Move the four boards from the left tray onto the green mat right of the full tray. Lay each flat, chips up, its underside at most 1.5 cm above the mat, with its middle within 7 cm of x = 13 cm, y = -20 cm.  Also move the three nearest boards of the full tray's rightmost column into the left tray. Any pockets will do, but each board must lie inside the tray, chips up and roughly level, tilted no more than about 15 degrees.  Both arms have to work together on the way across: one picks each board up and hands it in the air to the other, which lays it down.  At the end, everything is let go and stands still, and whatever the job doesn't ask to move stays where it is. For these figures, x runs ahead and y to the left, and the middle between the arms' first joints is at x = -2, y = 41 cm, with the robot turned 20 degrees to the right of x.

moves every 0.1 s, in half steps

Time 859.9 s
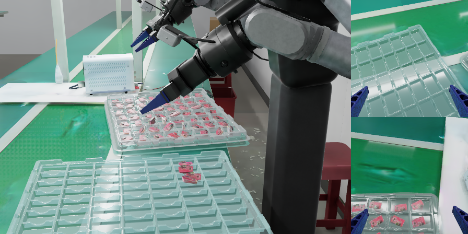C518 R466564629421558480475500597104e582536655 L489566469421558522526499596103e605540449

L500504506502500498500e496500498
L496514522508502492500e484502492
L495530544516504486500e468506487
L495542562522504478500e456506481
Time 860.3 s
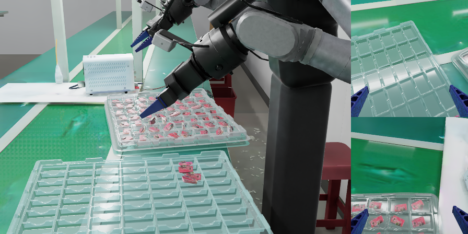C518 R466564629421558480475500597104e582536655 L488570475426562528527489596103e601540448

L502556576523504469500e442506477
L508562582523504464500e429502473
L520570578519502456500e421498474
L527574565511498450500e415492474
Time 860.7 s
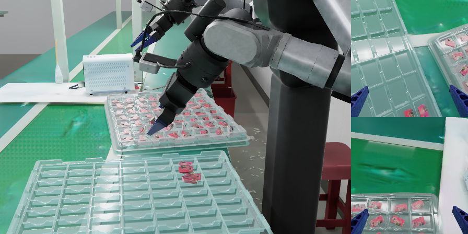C518 R466564629421558480475500597104e582536655 L491584491447576538520468592103e587540442

L535576549503494450500e413486476
L543576525495492450500e418478478
L546572497487488450500e420474480
L543564473479482454500e424468484
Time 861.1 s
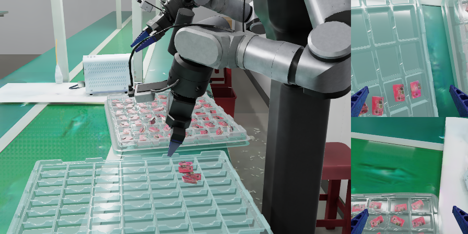C518 R466564629421558480475500597104e582536655 L500599494474592531499468595103e570535438

L539552453473478461500e432466485
L533542439469478467500e442466489
L525530435469478475500e450468491
L521520438474480481500e462470493
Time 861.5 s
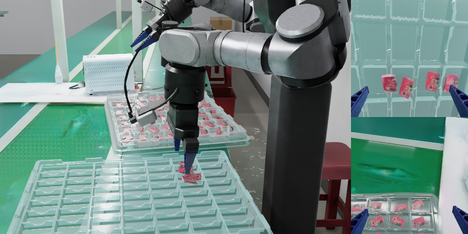C518 R466564629421558480475500597104e582536655 L507607482493599508478491597103e559529435

L515510450480486486500e476478495
L507506468488492492500e486488496
L502502488e494494498
hold
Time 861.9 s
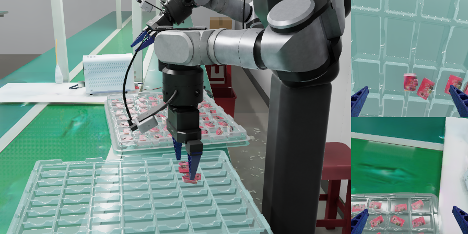C518 R466564629421558480475500597104e582536655 L508608477497600500473499596103e556526435

hold
hold
hold
R500500500466526491460 L502504502498500500460
R500500500430550481460 L502508502498502500460
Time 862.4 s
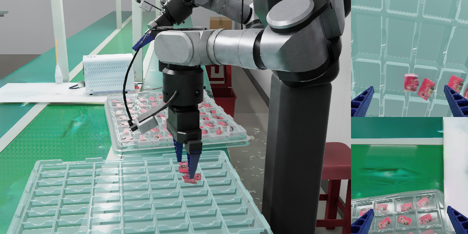C518 R466564629421558480489519598081e581538653 L509608477498600499473500596080e556527435

R496496500420558482468 L502512506498504500460
R496496504420560482487 L502512506498506500461
R498498502420560480500 L502512506498506500474
R498498502420560480500 L502510502496504500489
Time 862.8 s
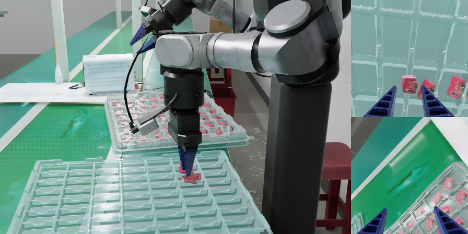C518 R466564629421558480534569564059e579547644 L509611477497600498476502597033e555528436

R498498500420558482500 L502516502
R498498502420558482500 L500524502
R498498502420560480500 L500522500
R498498502420560480500 L502516500
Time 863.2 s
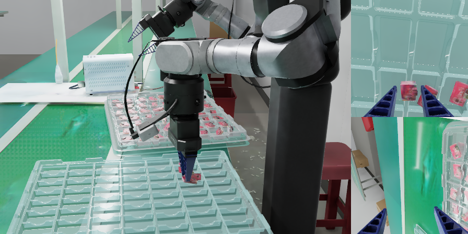C518 R466564629421558480560580495059e576553634 L509614477497600497476502597032e555530437

R498498500420558482500 L502508500500500500479
R498496500420558482500 L502502502500500500479
R498496500454534489500 L500480502500500500489
R498496500490508498500e510496512 L500466502500502500493
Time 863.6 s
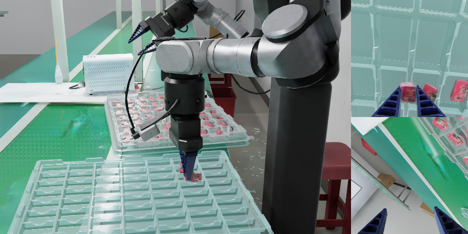C518 R466564629421558480558560445059e574557625 L510613477498600497476503597019e555529437

Re517492526 L496462500502502500493
R502504500 L498478500502500500493
L496482500
L500480502
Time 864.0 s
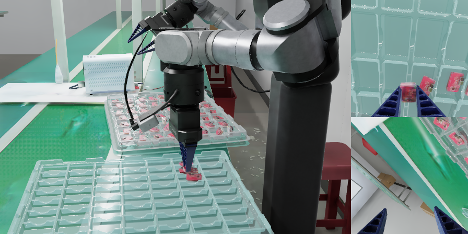C518 R466564629421558480558561445059e576556628 L509608477498600497476502597019e555527436

Re512494516 L498478502
Re512492518 L498482500
L498486500
L498488500e492482494
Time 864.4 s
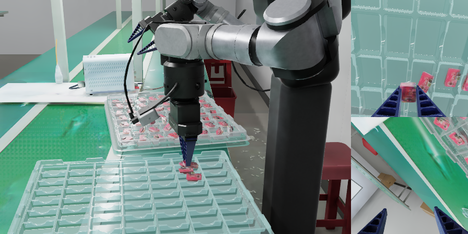C518 R465564629421558480558561445059e577555630 L509605477498600498476502597019e554525435

L498488502e490482494
L498488502
L500490502
Re508496510 L500494500
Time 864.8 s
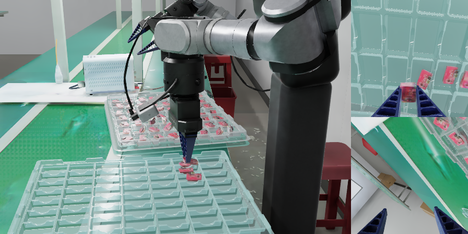C518 R465564629421558480558561445059e577555630 L509603477498600497476502597019e553523434

Re508496508
hold
hold
hold
L494502508500498500490e494506504
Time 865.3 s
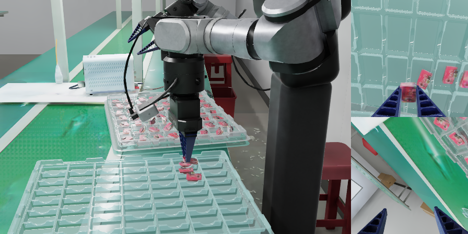C518 R466564629421558480558561445059e578555631 L509603478498600498476502597019e552523435

L479508530506490500490e482516516
L461514563512480500490e465530533
L446516593518470496490e447538551
L437512625522466494490e431540571
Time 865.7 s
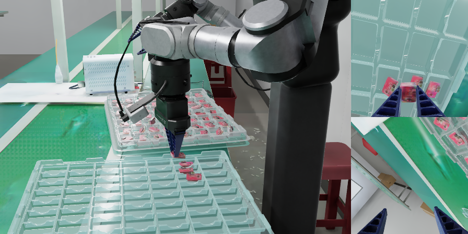C518 R466564629421558480558561445059e578555631 L502605490499600505463495593019e546528440

L431506649522464490490e420536592
L436498671522466486490e412528612
L446488685518468484490e411512626
L462480691512470482490e417496638
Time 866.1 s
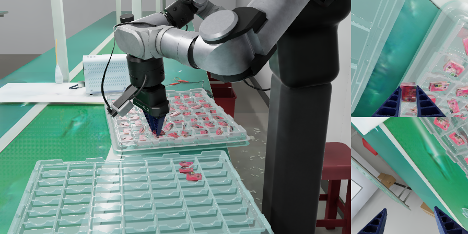C518 R466564629421558480558561445059e578555631 L489604530507597522437487576019e528533466

L480472688506476482490e427482646
L498468676500480484490e443470643
L509468656496482486490e461462635
L519472630494484490490e477460619
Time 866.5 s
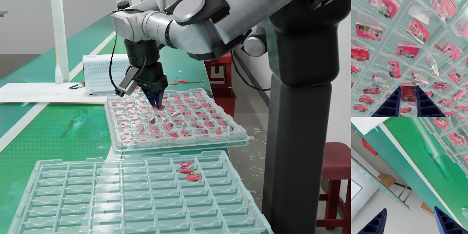C518 R466564629421558480558561445059e578555631 L490597565514596524425495566019e517528494

L520478600492488492490e490464596
L519484570492492496490e498470574
L511490538494494498490e499482544
L502498512e500492518
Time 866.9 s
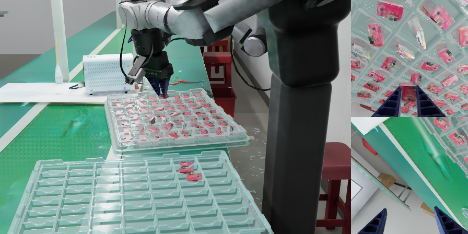C518 R466564629421558480558561445059e578555631 L493594578516596521421500561019e516523507

hold
hold
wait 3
R500498494e500500500
R495498474496496498500e494498506
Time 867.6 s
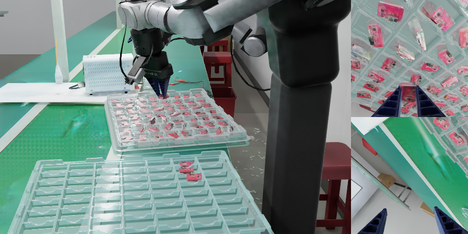C518 R466564628421558480558560445059e577554632 L493594578516597521421500561019e516523507

R493498448492492494500e486494512
R492496426490490488500e476488521
R498498408490486484500e469484527
R504502396490484480500e465482529
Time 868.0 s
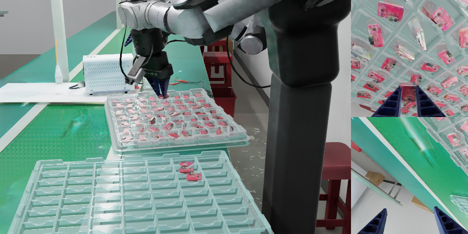C518 R465564612429563469568549445059e573552636 L493594578516597521421500561019e516523507

R516512392489486474500e463478531
R528520393493488472500e463474533
R542530401495490468500e463472533
R554540415499494464500e461468533
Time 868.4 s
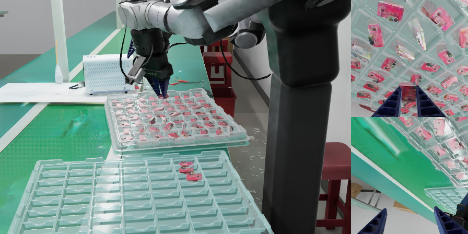C518 R472570591447575461580528447059e565547642 L493594578516597521421500561019e516523507

R563548433505498464500e463466531
R569552451509500464500e465464531
R571554468511504464500e469464529
R570552485513506468500e473466525
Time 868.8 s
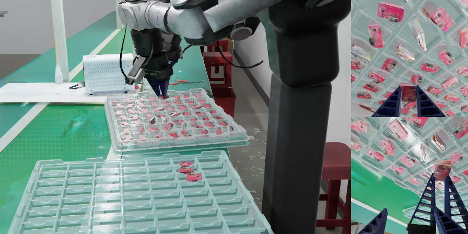C518 R486581582469589467583509445058e559540648 L493594578516597520421500561019e516523507

R564548503515508472500e478468522
R558542511515510476500e482470520
R548534515514510482500e486474516
R534524515510506488500e490480512
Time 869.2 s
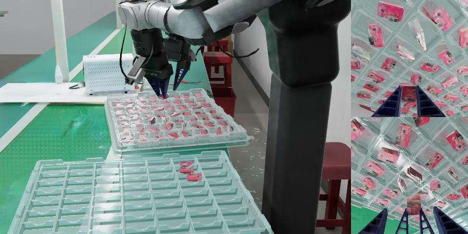C518 R497589584482596477580501440058e555535651 L493594578516597521421500561019e516523507

R518512512506504492500e494488506
R506504504e494494502
hold
hold
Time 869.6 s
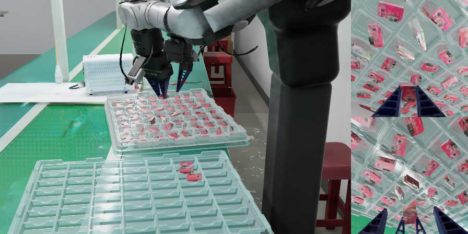C518 R499590585484597479580500439058e555534652 L493594578516597521421500561019e516523507

hold
hold
hold
hold
hold
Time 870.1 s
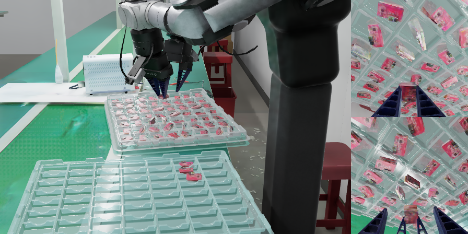C518 R499590585484597479579500439058e554534652 L493594578516597521421500561019e516523507

R488510486500498500472
R479520472500496498472
R481518470498494498484
R490508486498498498479
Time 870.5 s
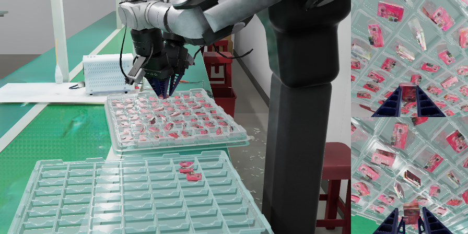C518 R496593581486597479581499441027e551535649 L493594578516597521421500561019e516523507

R498502496500500500481
R500500496500500500489
R498500498500500500494
R498500498500500500494
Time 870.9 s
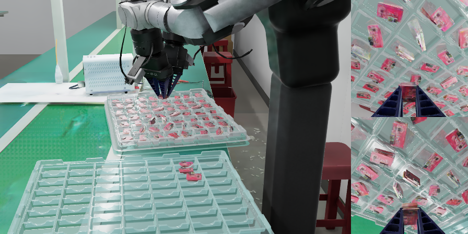C518 R496593581486597478581498441019e550535648 L493594578516597520421500561019e516523507

R498500500500500500494
R500500500500500500504 L502500500500500500514
L502500500500500500510
L500502500500500500506e496492498
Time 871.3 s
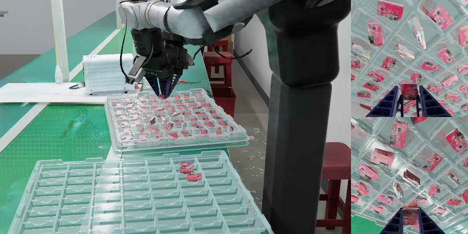C518 R496593581486597478581498441019e550535648 L493594578516596521421500562029e516523507

Le496492498
L494502496
L496502498
L490496490500500500529
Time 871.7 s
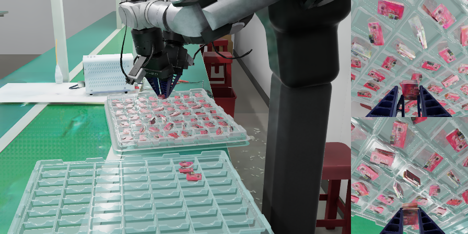C518 R496593581486597478581499441019e550535648 L493594578517596521421500562035e515522507

L486492482500500500529
L482492480498498502517
L486492486
L490492490
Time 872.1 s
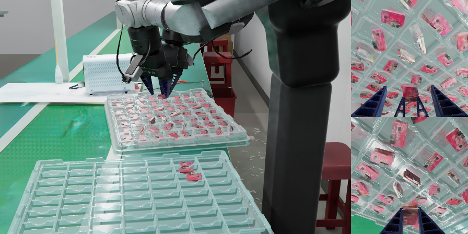C518 R496593581486597478581498441019e550535648 L491592575516597520421500561057e515521505

L490494490e490484488
L490496490e490482488
L486498488
L490498490
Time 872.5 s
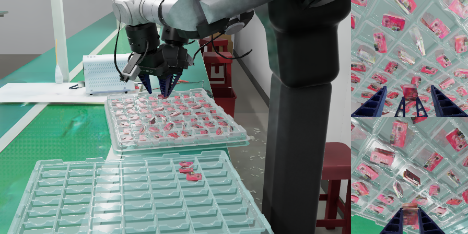C518 R496593581486597478580498441019e550535648 L490591573516597520421500561057e513518504

L492498492
L494500494
L496500498
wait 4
R490502508500504500500e504500502
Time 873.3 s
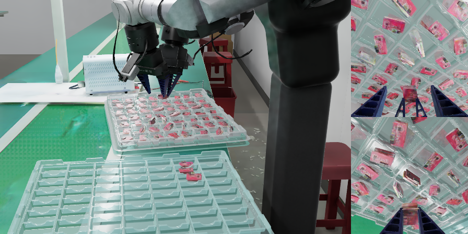C518 R495593581486597478580499440019e551535649 L489591573516597520421500561057e513518503

R469508537498516500500e512500506
R442518579498532500500e522500514
R425528628498546500500e530498517
R420532672498556500500e538496521
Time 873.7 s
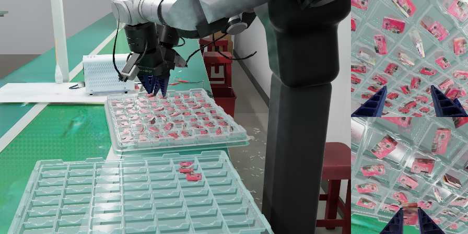C518 R483597600480596481564498423019e555535651 L489591573516597520421500561057e513518503

R432534709498564500500e542494523
R453534739500570502500e546492523
R483532754502570502500e546490523
R513528754502568502500e544488521
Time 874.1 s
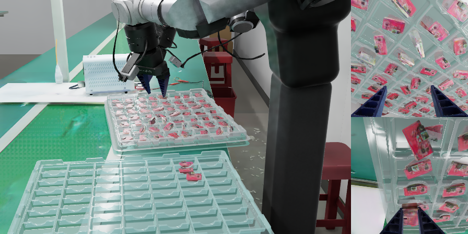C518 R475604648472596492521498402019e564534655 L489591573516597520421500561057e513518503

R539522733502562502500e540488519
R554516699504552502500e536488515
R553510651504540502500e528490511
R536504591502524502500e516494508
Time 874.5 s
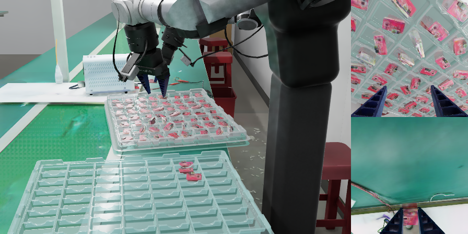C518 R484607683470595504488500401019e571532658 L489591573516597520421500561057e513518503

R515500538500510500500e506496504
R500498510
R498496502
R496496500
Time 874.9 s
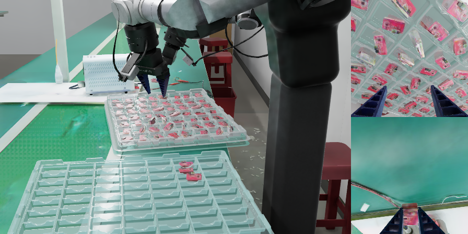C518 R486607686470595505485500401019e571532658 L489591573516597520421500561057e513518503

R496496500
R496496500
R496496502
R496496502
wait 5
R500530498
R502560498
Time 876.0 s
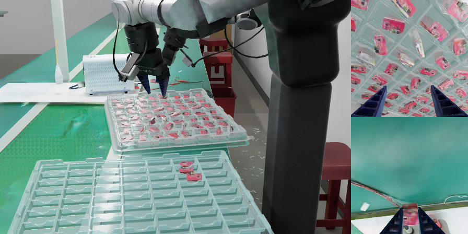C518 R485608687469595505485501401019e571532658 L489591573516597520421500561057e513518503

R506560494
R504538498
R498526500
R500516498500500500514
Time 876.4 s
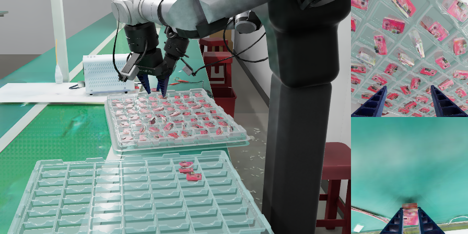C518 R485618687470595505485500401020e569535655 L489591573516597520421500561057e513518503

R500506496500500500508
hold
hold
hold
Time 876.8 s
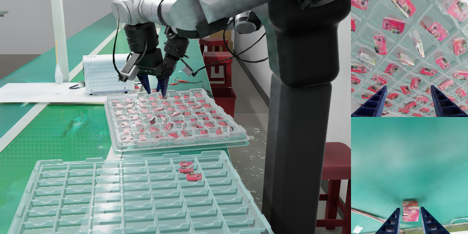C518 R485618687470595505485501401027e569535655 L489591573516597520421500561057e513518503

hold
hold
R500474500
R500446500
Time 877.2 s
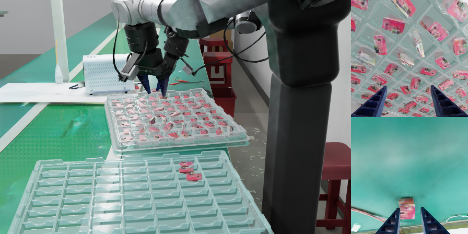C518 R485615686470595505485500401027e569535656 L489591573516597520421500561057e513518503

R500428506
R500428504
R500458504
R500486502
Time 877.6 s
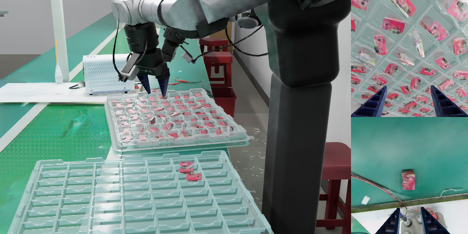C518 R485604686469595505485500401027e572531659 L489591573516597520421500561057e513518503

R504500500
hold
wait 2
R504502498e504500500
R510502486504496498500e512502500
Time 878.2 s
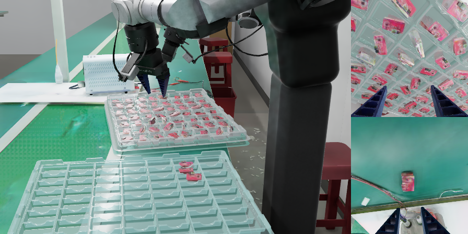C518 R486604686470595505485501401027e573531659 L489591573516597520421500561057e513518503

R517504468506492496500e524502499
R527506449508488494500e532502499
R535508433510486494500e540502499
R540506417508484494500e546502497
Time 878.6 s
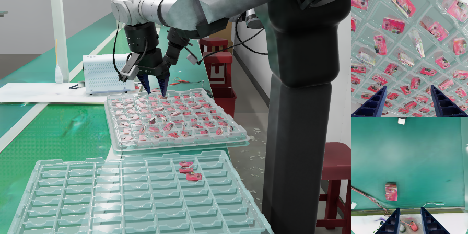C518 R491605675473596509493507401027e579531659 L489591573516597520421500561057e513518503

R546504405506484496500e550500497
R550500401504484498500e552498497
R554498397502484498500e550496495
R550494401500486500500e544496495
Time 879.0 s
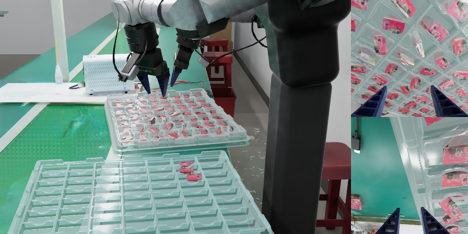C518 R501605655473596509503510401027e589531658 L489591573516597520421500561057e513518503

R544492413498488500500e538494495
R537492433498492500500e528494497
R521494460e518496498
R510498482e508498498
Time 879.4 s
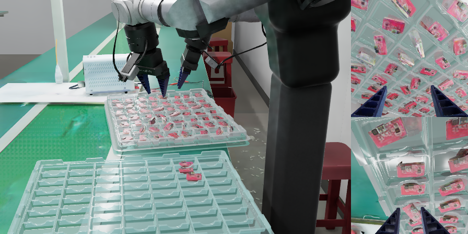C518 R507603644472596507507509401027e594530658 L489591573516597520421500561057e513518503

R502498496
hold
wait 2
R502522504502500504494
R504544508504500508494
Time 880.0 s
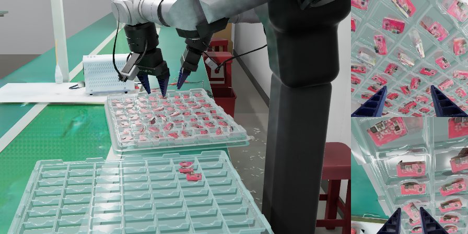C518 R506605644470595508507511401023e595531657 L489591573516597520421500561057e513518503

R510548506
R506534504
R500520504
R500514502
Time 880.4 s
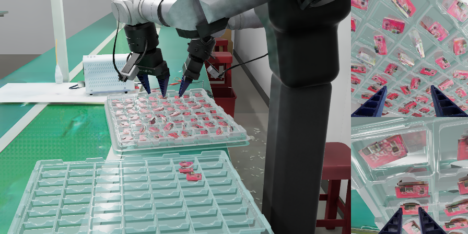C518 R508611645469595509507511401021e597533654 L489591573516597520421500561057e513518503

R498508500500500500487
R498504500500500500487
R500502500500500500493
hold
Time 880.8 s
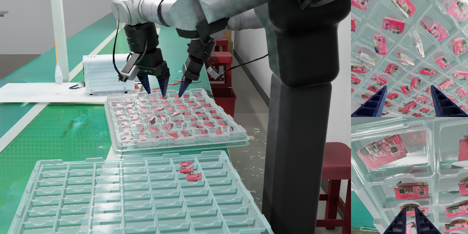C518 R508612645469595508507511401013e597533654 L489591573516597520421500561057e513518503

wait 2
R498480502
R500460502
R498446502
R498446500
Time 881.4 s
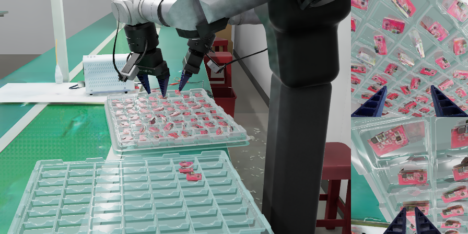C518 R508604645469595508507511401013e597531656 L489591573516597520421500561057e513518503

R498468502
R498488502
hold
hold
hold
